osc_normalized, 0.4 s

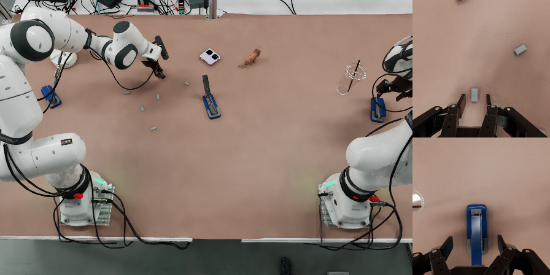R 397 -777 83, 0 0 -100, -22 -98 0, 80. L 574 262 23, 9 -28 -95, -93 -36 2, 39. Camera -286 19 1137, 42 1 -91, 1 -100 -1

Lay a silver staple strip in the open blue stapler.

[0.000, 0.000, 0.000, 0.000, 0.000, 0.000, -0.80, 0.001, 0.000, -0.018, -0.008, -0.009, -0.002, 0.13]
